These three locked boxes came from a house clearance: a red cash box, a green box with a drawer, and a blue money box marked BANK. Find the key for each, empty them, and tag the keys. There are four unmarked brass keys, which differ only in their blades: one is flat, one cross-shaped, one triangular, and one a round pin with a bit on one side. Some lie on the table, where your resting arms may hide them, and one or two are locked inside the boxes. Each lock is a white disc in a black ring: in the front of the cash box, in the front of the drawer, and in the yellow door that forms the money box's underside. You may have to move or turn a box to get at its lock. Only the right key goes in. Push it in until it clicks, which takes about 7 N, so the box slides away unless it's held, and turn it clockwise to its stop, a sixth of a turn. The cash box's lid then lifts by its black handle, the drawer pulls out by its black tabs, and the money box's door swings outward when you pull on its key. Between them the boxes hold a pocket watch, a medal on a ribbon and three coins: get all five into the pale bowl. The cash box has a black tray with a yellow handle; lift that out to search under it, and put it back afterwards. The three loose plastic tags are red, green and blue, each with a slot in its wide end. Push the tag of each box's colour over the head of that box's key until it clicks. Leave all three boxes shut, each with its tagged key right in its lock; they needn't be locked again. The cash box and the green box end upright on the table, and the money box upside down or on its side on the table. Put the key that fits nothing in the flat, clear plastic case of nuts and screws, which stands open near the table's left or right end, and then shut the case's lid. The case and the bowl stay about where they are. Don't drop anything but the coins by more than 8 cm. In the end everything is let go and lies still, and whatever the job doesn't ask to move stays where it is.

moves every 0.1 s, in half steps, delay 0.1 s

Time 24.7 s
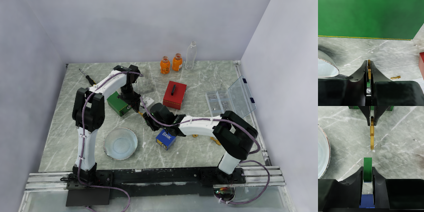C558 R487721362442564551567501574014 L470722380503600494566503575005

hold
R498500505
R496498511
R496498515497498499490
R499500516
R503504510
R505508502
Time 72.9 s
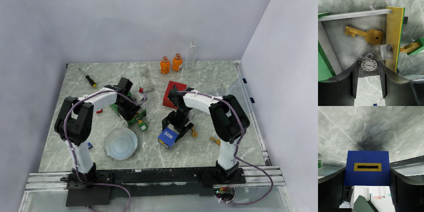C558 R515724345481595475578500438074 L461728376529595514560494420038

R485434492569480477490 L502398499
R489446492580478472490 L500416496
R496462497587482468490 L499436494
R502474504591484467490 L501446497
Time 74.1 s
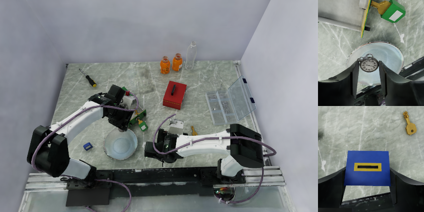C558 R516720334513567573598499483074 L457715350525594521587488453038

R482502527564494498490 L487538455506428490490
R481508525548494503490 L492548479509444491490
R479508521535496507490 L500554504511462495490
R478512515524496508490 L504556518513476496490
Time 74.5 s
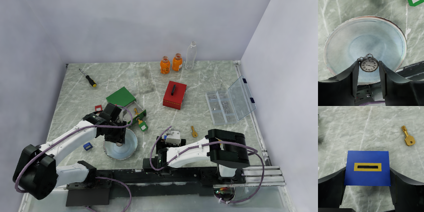C558 R516724336513545588599497486074 L453727337520595525598483486038

R480508510516498505490 L510542529514486497490
R484506503511498504490 L511532532515492499490
R487506502506498504490 L511512532515496499490
R488506499 L508498530514498502490
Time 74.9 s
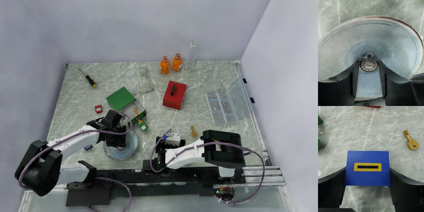C558 R515724338513540591599499486074 L454734337520594527598482490038

R488506499 L505490524514498502490
R487504497 L505490524512498501490
R488504499 L503490519510498502490
R490504498 L501490515508498503490
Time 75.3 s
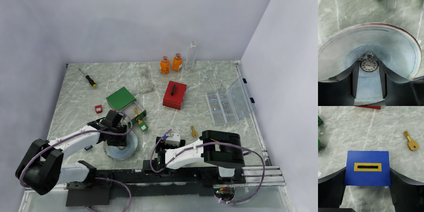C558 R515724338513539591599499487074 L454734338521593529598481490038

R492504497 L499492512506498504490
R492504497 L500492509505498502490
R492504497 L502492508
R494504496 L502492508
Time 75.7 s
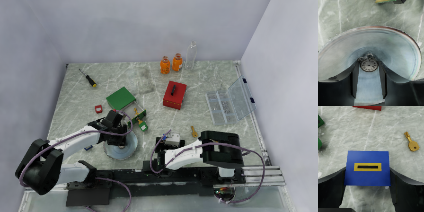C558 R514724338512537592599500487074 L454734339519593531598483491038

R494504496 L503492505
R495504498 L504492505
R494504496 L504492505
R494504496 L504494505
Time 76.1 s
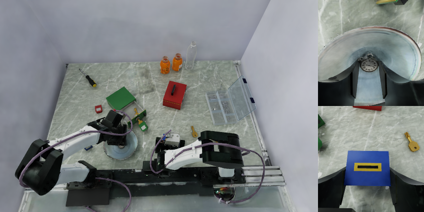C558 R514724338512537592599500487074 L454734339519593532598483491038

R495504498 L504496503
R495504498 L502496504
R494504496 L504496503
R494504496 L502496504
R495504498
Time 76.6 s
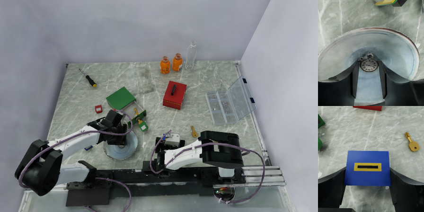C558 R514724338512537592599500487074 L454733340519593533598483491038

R495504498
R494504496
R494504496
R494504496496500502515 L499500498498502501514
R494504496496500502515 L499500498498502501512
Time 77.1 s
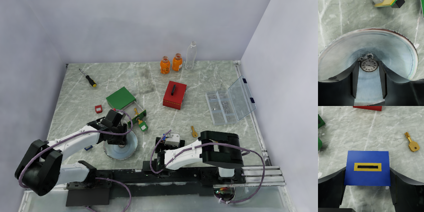C558 R514724338512537592599500487074 L454733340519592533598483491038

R494504496496500502515 L501500497498502501512
R502494499 L498502496
R504484503 L497504495
R504484505 L497504495
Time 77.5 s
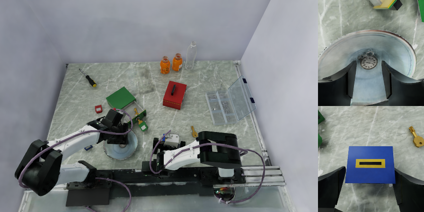C558 R513727337511540591599502487088 L455733341520592533598483491049

R504484505 L497504495
R504484503 L498504496
R502484504 L496504497
R499462498 L498478496
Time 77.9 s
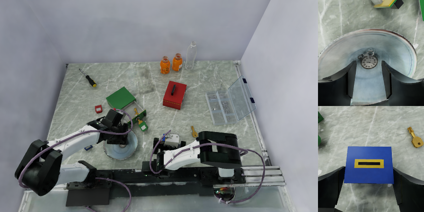C558 R514727337512540591599500487088 L454733340519593533598483491049

R496442493 L498454496
R503422492498498501500 L497422499
R510414493496496500500 L495402498501502502500
R538422515479492495500 L476418487495512507500
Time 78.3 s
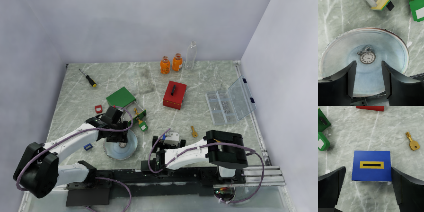C558 R512716336510540591599504488088 L455723342520592534598482490049

R557436534462484490500 L457444476486522513500
R581468560439476485500 L421476466475540526500
R597500575424464482500 L396492460468556534500
R590544574413450478460 L380504459463574538500
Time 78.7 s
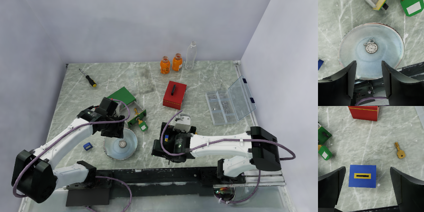C558 R526703346509558581599505486088 L447715342515595527597490480049

R575574570408436481460 L371510454458586541500
R553602558409430487460 L370516453458592541483
R536608551416430497476 L371516456457594539483
R507594541435436508481 L382518464462588536487
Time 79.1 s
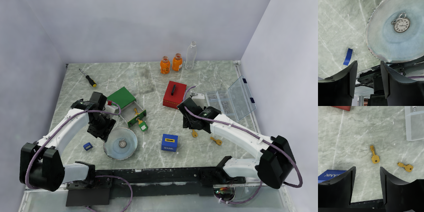C558 R543712356509585553600491496040 L431716339505600508587500451039

R493574544452446515491 L391518469468578534500
R485554541471458519500 L414516475473562527500
R484542539482468518500 L432518475477548522500
R480526532494478514500 L455518471478532515500
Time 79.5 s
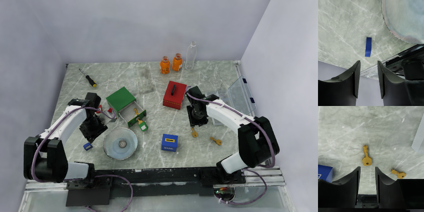C558 R548724359501597525598495519026 L416718338490600498564505423033

R477514527500486513500 L471518468481520512500
R477506525504490512500 L481514471486510507500
R478506524504494512500 L486512471487504504500
R478506524505496511500 L489512472488502504500
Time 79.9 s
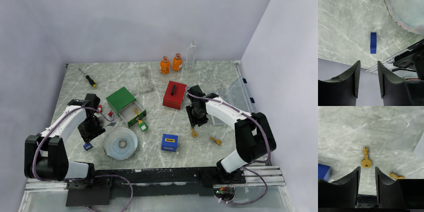C558 R548725360498597523597496523026 L414719338487599496557505418033

R480508523504496512500 L490512471488500504500
R484508521504498509500 L492512475490500503500
R490504516504498507500 L496506482492498502500
R494500510 L497502490
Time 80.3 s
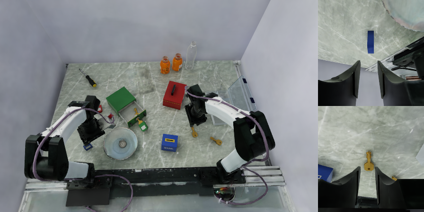C558 R546726362494597524597500525026 L413720335486599493557502418033

R498498505 L499500494
hold
hold
hold
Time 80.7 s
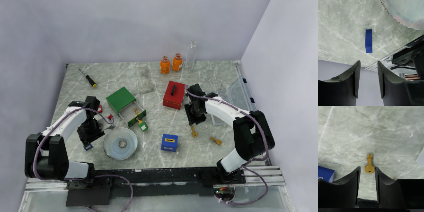C558 R545726363493597525597501525026 L413720334485599491557501418033

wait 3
R503518501 L498520501
R504538503 L495540498
R504556503 L494558501
R505570496 L496566511
R505568488 L500556522509502500500
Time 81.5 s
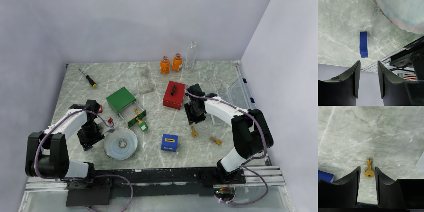C558 R545730365493596526597501525026 L411727330485598486558497419033

R504556489 L503548528513502498500
R503538492 L507534528512502496500
R505526491 L506518526512502496500
R505520487 L507510523509502496500
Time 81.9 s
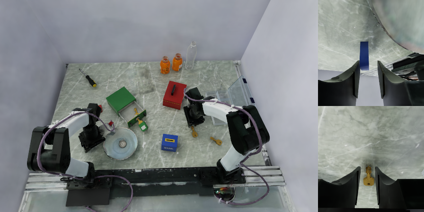C558 R545735365492596527597501525026 L411732331483598488558500419033

R505520484 L506506517507502496500
R508520480494500496500 L507506514505502497500
R508520480494500496500 L506506513505502497500
R508518480494500496500 L505504511505502497500
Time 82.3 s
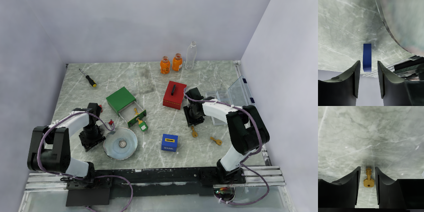C558 R545736365493596526597501525026 L411732333484598490558501419033

R505512487 L506504508
R502504495 L504502505
L504502500
hold
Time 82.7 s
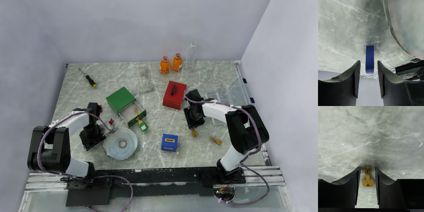C558 R546737364493597525597500525026 L411733334484598492558502419033

hold
hold
R499502498500500500474 L500498500500500500468
R499502498500500500474 L500498500500500500468
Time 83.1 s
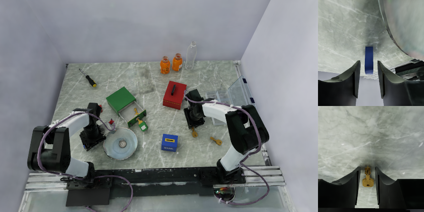C558 R546737364494597525597499525017 L412733333485598491558502419021

R498502496500500500484 L500498500500500500480
R496502497498502501489 L500498500500500500488
R498502496498502501489 L500498500500500500488
R499502498498502501489 L500498500500500500488
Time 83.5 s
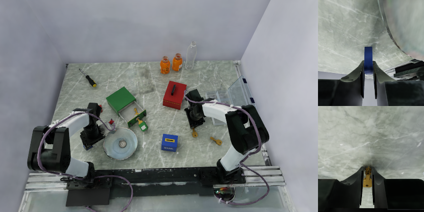C558 R546737364494597525597499525012 L412733333485598491558502419013

hold
R499492498 L500490500
R499484498 L500482500
R499460498 L500458500
R498434496 L501436502
R490414498501504506490 L513414509508498494490
R479396512508506516490 L528406511514498487490
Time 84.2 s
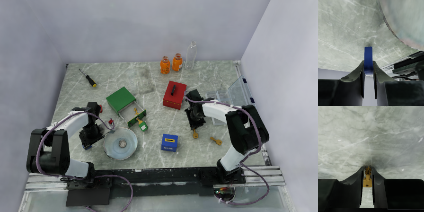C558 R547735361496598521597499524012 L412727334485599492558502419013

R451396522513516536490 L562402508525494470490
R430408521512524552490 L590402507533488455490
R405416520511534573490 L619402511544484440490
R388414526513540585490 L637404515551480431490
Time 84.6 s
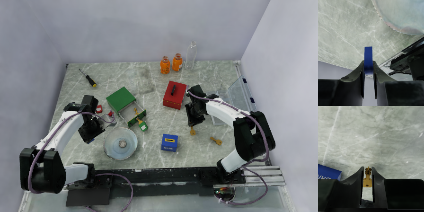C558 R539725362481595525597516516012 L421713336501599510559507420013

R377410531518546596490 L648410521552478425490
R374406533518548600490 L652414528555476422490
R367400539520548604490 L655418538558474418490
R362390546521548606490 L654422547560472415490
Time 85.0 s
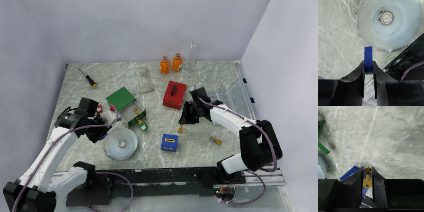C558 R525720363454581537585552494012 L441701337531588537565509425014

R357380548524546608490 L651434548558472414490
R360370551528548611490 L645432555558470414490
R366360555530550610490 L627432564555468422490
R374356560530552610490 L611430568553466427490
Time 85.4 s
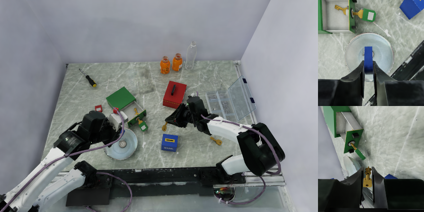C558 R509715363436559549559579482012 L459699336553566553569503427014

R393360564528550602490 L585428568546466435490
R412360561529548595490 L564430562540468445490
R441362556529542582490 L540430554530472456490
R459368547527536569490 L525432546523478464490
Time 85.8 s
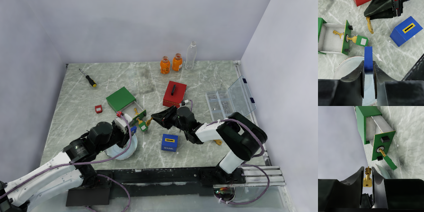C558 R491709367431530565520595477012 L472696341560543567575500433014

R479384539524528553490 L521446552518484473490
R490400534521520539490 L523460560514488478490
R495416527519514529490 L525470564512490483490
R496428524515510522490 L524472562510492484490
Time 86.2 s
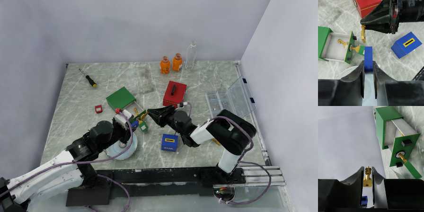C558 R489703370434517573504598480012 L474695346558539572578498438014

R494436519515508517490 L522462545512496483490
R495442516514506515490 L519450533515498481490
R494444514513504514490 L515444526517500480490
R492454511510502511490 L512448525516500483490
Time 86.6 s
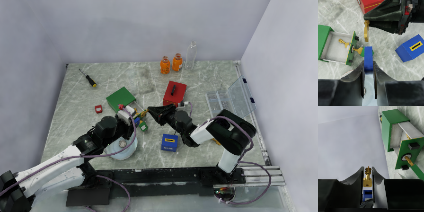C558 R489699371435512575499599483012 L475697349557540571579497438014

R494466505506500508490 L511452523514498484490
R496482502 L511454522515498486490
R499490498 L512454519514498487490
R499494498 L512454519514498487490
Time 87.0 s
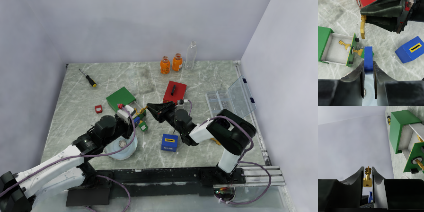C558 R488695373435508576496599486012 L475696350558539572579496438014

R499494498 L511458517514498487490
R499496498 L510462515512498488490
L508468512509498491490
L504478509506500495490
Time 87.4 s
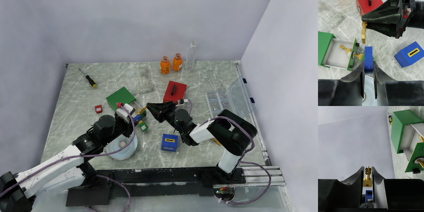C558 R488694373435507576495599487012 L476693352559533574579496439014

R499506498 L503488505
R499506498 L502492504
R499506498
R499506498
